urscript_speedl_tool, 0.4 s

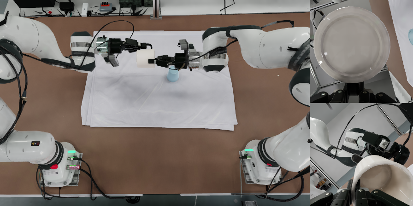R -27 748 518, -100 2 2, 3 64 77, 8. L -63 757 615, 100 0 1, 0 95 30, 18. Camera 1029, -1 93 37, 100 1 0

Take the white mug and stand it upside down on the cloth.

speedl(in_tool([0.000, 0.000, -0.002, 0.00, 0.00, 0.00]), a=5) # right
rq_move(254) # right
speedl(in_tool([0.001, 0.000, -0.001, 0.00, 0.01, 0.00]), a=5) # left
rq_move(255) # left
